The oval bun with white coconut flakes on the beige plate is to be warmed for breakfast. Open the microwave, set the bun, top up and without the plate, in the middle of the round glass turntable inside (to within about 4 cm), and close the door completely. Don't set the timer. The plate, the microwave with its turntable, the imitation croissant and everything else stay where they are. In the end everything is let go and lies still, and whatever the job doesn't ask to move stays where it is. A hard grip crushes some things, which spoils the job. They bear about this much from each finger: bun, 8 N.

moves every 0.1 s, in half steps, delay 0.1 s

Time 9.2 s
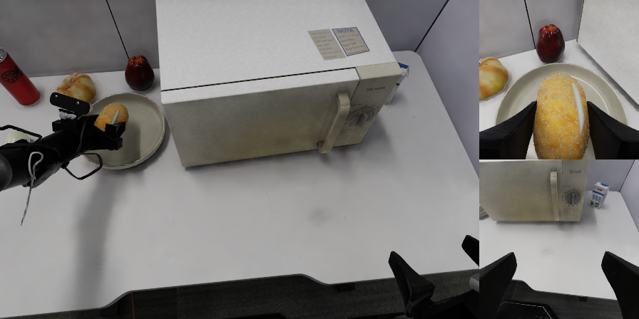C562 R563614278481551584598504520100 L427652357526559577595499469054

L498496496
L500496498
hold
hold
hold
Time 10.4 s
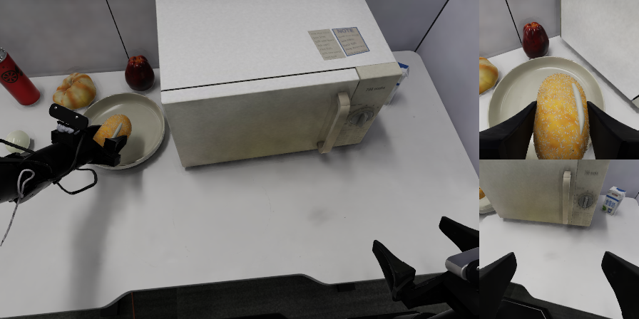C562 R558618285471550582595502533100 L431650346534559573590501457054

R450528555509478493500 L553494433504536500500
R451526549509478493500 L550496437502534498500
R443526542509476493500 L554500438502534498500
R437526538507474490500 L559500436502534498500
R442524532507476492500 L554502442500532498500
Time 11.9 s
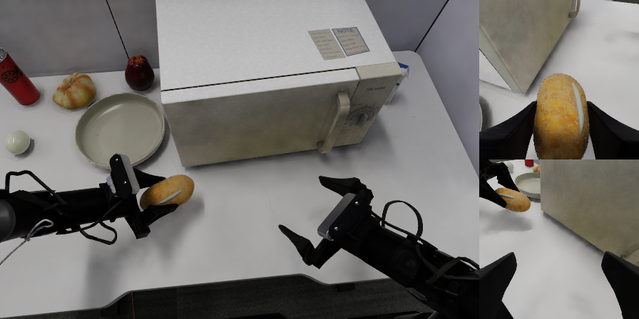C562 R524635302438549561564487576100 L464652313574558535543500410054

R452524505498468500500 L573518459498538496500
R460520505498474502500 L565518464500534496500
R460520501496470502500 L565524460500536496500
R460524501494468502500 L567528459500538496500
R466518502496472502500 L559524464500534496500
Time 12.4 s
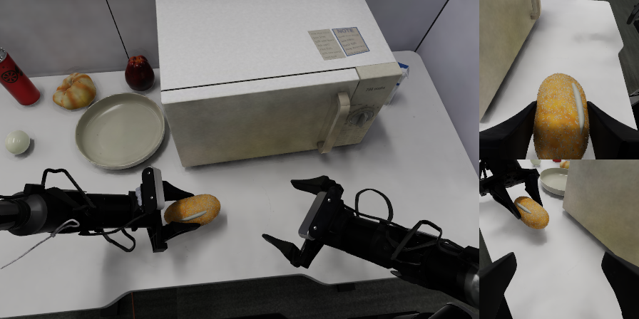C562 R516641302428552545547489587100 L477656306581557517522498402054

R466522498494470502500 L550528469500530496500
R466524500494470504500 L542532473500528496500
R474520500494476504500 L533526480500522496500
R476520496494474504500 L523524486500514496500
R478518496494476504500 L517520489500508498500
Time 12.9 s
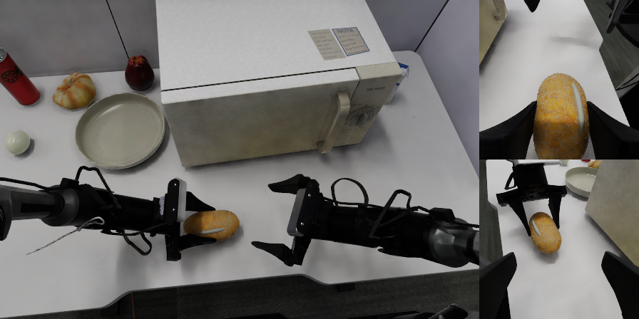C562 R509646301420553527529494596100 L485661301583556503505498400054

R478518498494476504500 L513520493
R486514499496482502500 L512514497
R488512499496486502500 L510512499
R490512497494486502500 L510510499
R488514499494484504500 L510510501
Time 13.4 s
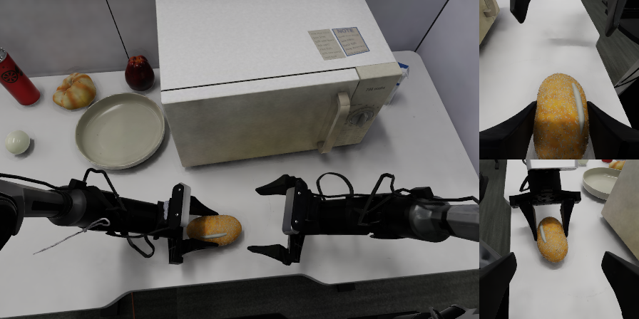C562 R505649300416553514515497599100 L486664300583556501502499400054

R488514497494484504500 L510510499
R490512497494484504500 L510510499
R494508500494490502500 L510508499498500496535
R498504502496494502500 L508506499498500496535
R500504504 L508504499498500496521
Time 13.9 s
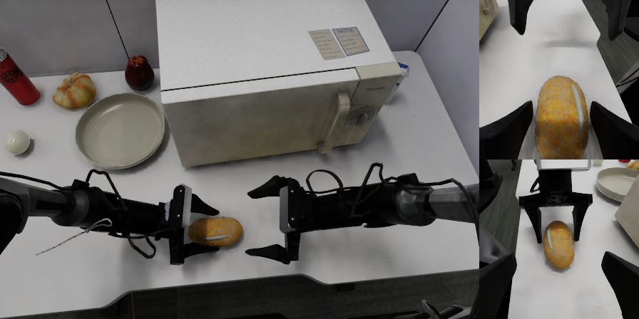C562 R503651299415552504504500600100 L486665300583556501502499400076

R500502504 L508504499
R500502504 L506504498
R502502504 L506504498
L504502500
hold
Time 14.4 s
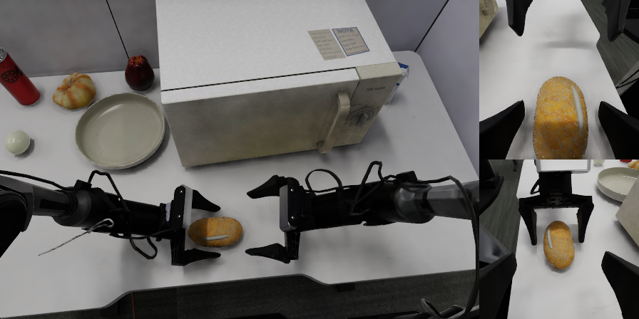C562 R503651299414552503504501600100 L487665299583555500502498400088

hold
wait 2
R494504500 L482480499
R488508501500498500500 L462462499500498496500
R472516502500494498500 L450444501500492494500
R460524503502490496500 L446438498501486492500
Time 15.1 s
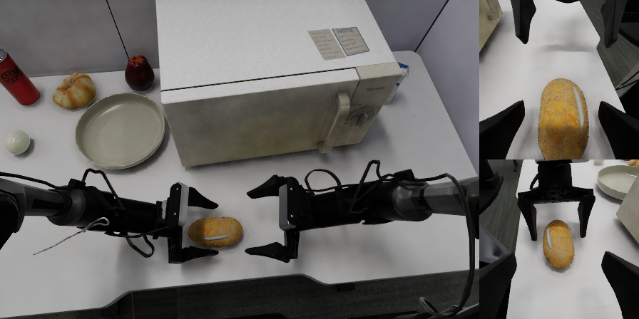C562 R502652300414552502504502600100 L484662300584554502503499400088

R450534503502488494500 L453438507501478490500
R446544502503486492500 L459440513501470488500
R448548500502492494495 L462440525501466488500
R450548501502496496495 L465438538499462488500
R458544499502500498495 L476456528499472490500
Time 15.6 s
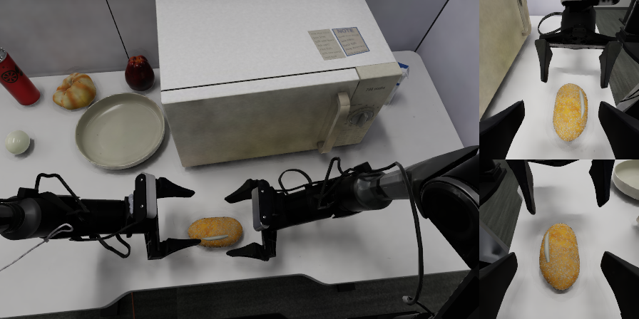C562 R492660300416554494495503600097 L476650303586547517519500402088

R464540501504500498495 L485476513498484494500
R478526500504500498495 L490492503498492498500
R488512501504500498495 L494496500
R496504500502500498495 L494496498
R498502500502500498495 L494496498
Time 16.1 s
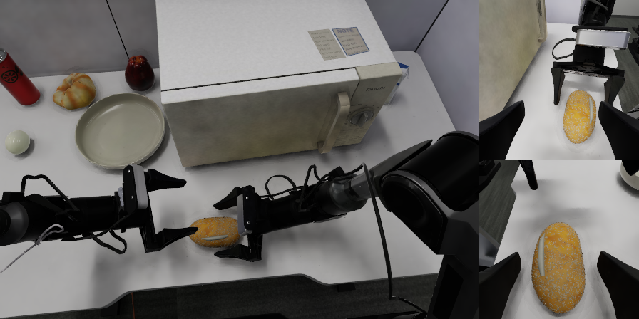C562 R487666300416554494495503600089 L474646306586545524528499404088

R498502500502500498495 L496496500
R498502500502500498495 L496498500
R498502500502500498495
R500502500502500498495
R500502500502500498495
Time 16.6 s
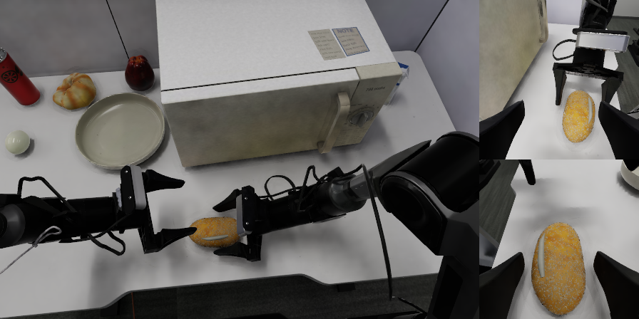C562 R487666300416554494495502600080 L474646306586544525529499404088

R500500500500500500495
R500498500500500500495
R500498500500500500495
R500498500500500500495
R500498500500500500495
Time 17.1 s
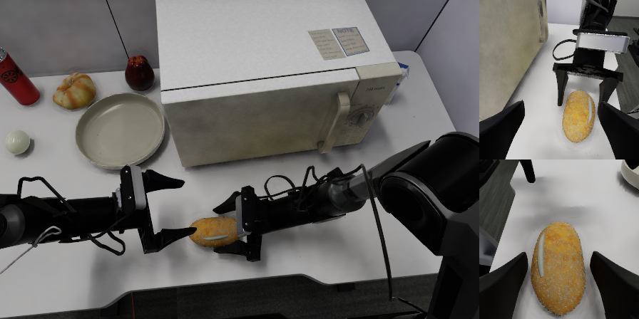C562 R487666300417555495495502600072 L474646306586544525529499404088

R500498500500500500495
R500498500500500500495
R500498500500500500495
R500498500500500500495
R500498500500500500495
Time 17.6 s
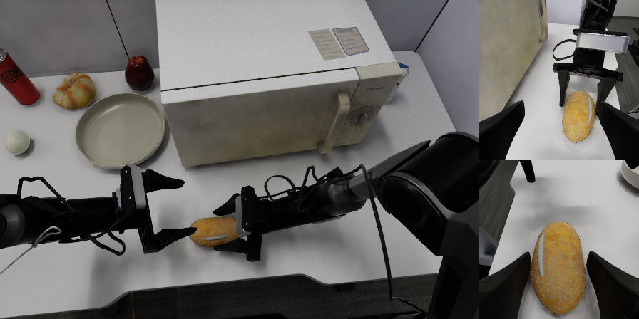C562 R487666300417555495495502600063 L474646306586544525529498404088

R500498500500500500495
R500498500500500500495
R500498500500500500495
R500500500500500500495
hold
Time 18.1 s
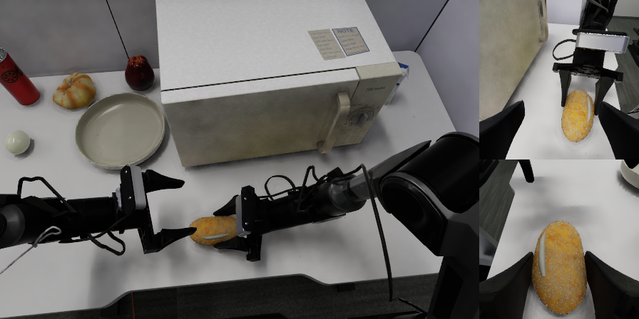C562 R487666300417555495495502600055 L474646306586544525529498404088

hold
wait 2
R502480500
R504462500
R504468498
R514474499500502502500
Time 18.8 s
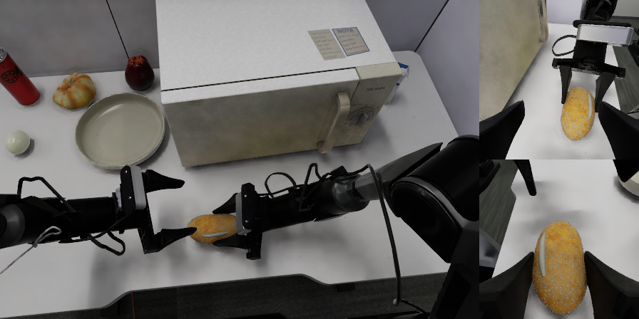C562 R487662300416555495495501600054 L474646306586544525529498404088

R520480501500506502500
R526480504498508500500
R524484502496508500500
R522488502496506500500
R522492500496506500500
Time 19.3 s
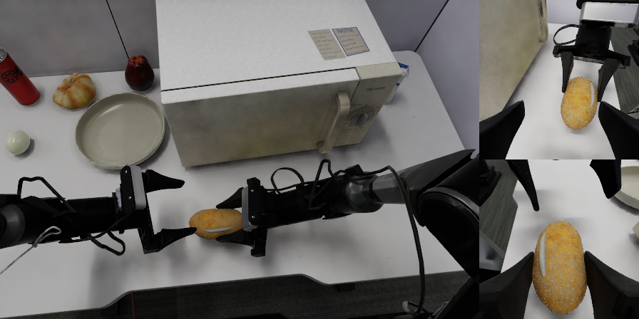C562 R489657301415553498497500600054 L474646306586544525529498404088

R520492499
R520490499
R518490499498504500500
R514496499
R510502499
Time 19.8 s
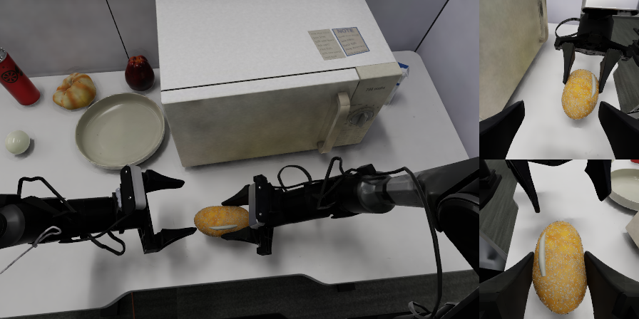C562 R492654301415553499499500600054 L474646306586544525529498404088

R508504499
R508504499
R508504499
R508504499
R506504498
R504502498
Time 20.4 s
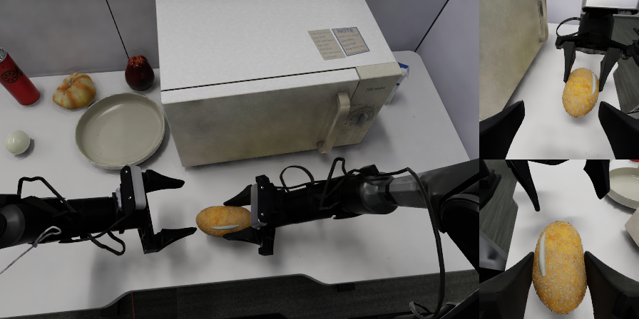C562 R493654301415553500500501600054 L474646306586544525529499404088

hold
hold
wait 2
R516492507500508502500
R533486514500516502500
R556482524500526502500 L510496507502496498500
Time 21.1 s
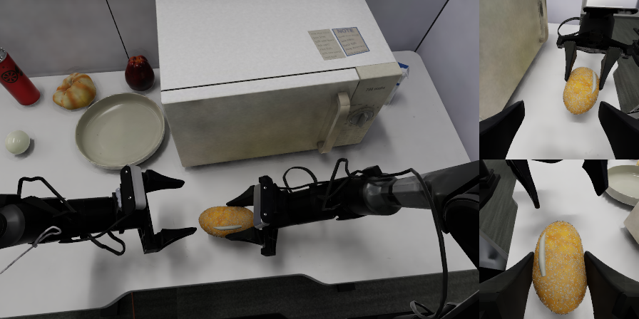C562 R495654301415553501503502600054 L474646306586544525529499404088

R570480531502532502500 L517490511502490498500
R564484529502530502500 L519488515504488496500
R566484527502530502500 L531486520506482496500
R572484529504532502500 L540484527506478494500
R564486525504528502500 L540484527506478494500
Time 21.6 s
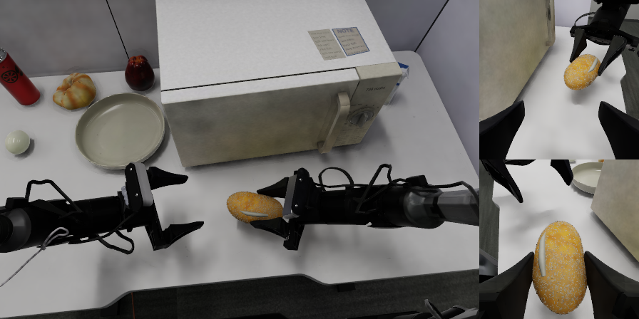C562 R508650306417552520524501597054 L477644308584543533536499407088

R566488525504528502500 L542484529506478494495
R572488527504532502500 L548484529508476495495
R563490522502528502500 L542486527506480496495
R565490523502530502500 L546486531506478496495
R571488523504532502500 L550490534506478496495
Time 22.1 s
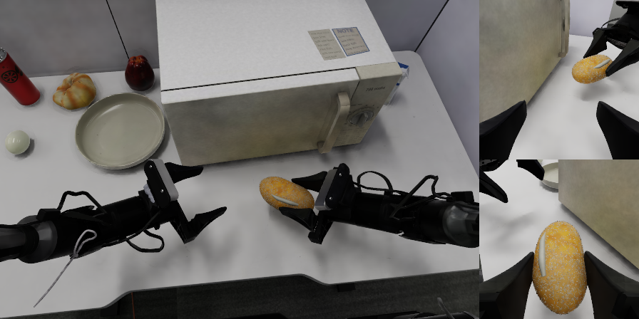C562 R523648311423551539545500589054 L486641313579539547550502414082

R561490520504528502500 L546494527506482496495
R565492521504528502500 L548496529504480496495
R571492523504532502500 L552494530504478496495
R561492518502526502500 L546496525504482498495
R563492518502528502500 L548496525504480498495
